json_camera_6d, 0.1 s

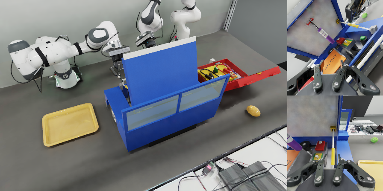R -109 -98 1176, 32 95 -1, -91 30 -29, 42. L 84 -224 1325, 25 90 -36, -75 42 51, 62. Camera 1077, 0 -70 -71
{"right": {"position": [-0.109, -0.098, 1.176], "rotation": [0.276, -0.103, -0.956, -0.907, 0.302, -0.294], "gripper": 0.042}, "left": {"position": [0.084, -0.224, 1.325], "rotation": [-0.607, -0.145, -0.781, -0.754, 0.416, 0.509], "gripper": 0.062}}

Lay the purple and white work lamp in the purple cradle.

{"right": {"position": [-0.109, -0.098, 1.176], "rotation": [0.276, -0.103, -0.956, -0.907, 0.302, -0.294], "gripper": 0.042}, "left": {"position": [0.083, -0.226, 1.299], "rotation": [-0.427, -0.294, -0.855, -0.876, 0.369, 0.310], "gripper": 0.062}}
